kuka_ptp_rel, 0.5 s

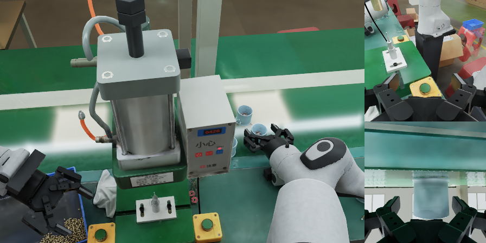R joints 72 -79 -121 -138 141 156 -103, 505 -349 37, 94 13 -30, -13 99 1, 85. L joints -23 -13 47 -163 -29 106 110, 211 172 157, -36 -77 -53, -91 43 0, 85. Camera -147 -20 844, 66 -8 -75, -12 -99 0

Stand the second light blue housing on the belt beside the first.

R: PTP_REL {A1 -0.54, A2 2.00, A3 1.57, A4 -1.36, A5 1.57, A6 0.01, A7 0.51}
R: GRIP(84.7)
L: GRIP(85.0)
